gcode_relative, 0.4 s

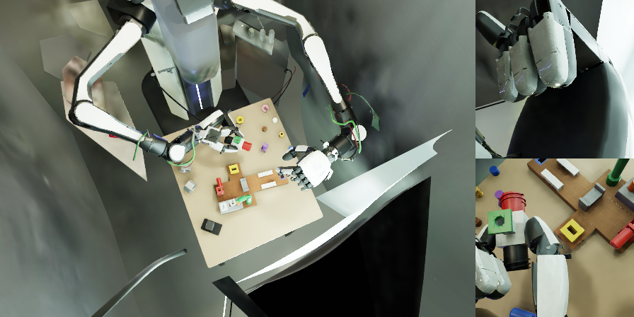R 345 33 97, 37 41 -83, 72 -69 -2, 31, tips 43 101 66, 46 45 72, 22 75 5, 35 74 -9, 46 75 -28. L 493 125 191, -72 -68 -15, 61 -72 34, 34, tips 39 -104 73, 39 -44 75, 22 -73 14, 36 -74 -2, 51 -73 -16. Camera 766 -135 1452, -26 10 -96, 37 93 0

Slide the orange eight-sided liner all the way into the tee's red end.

T1 G91 G1 X-1.2 Y4.6 Z-48.9 A-1.2 B-0.8 C2.0 S15.5
T2 G91 G1 X18.2 Y18.6 Z-19.0 A7.0 B-8.5 C1.3 S31.8
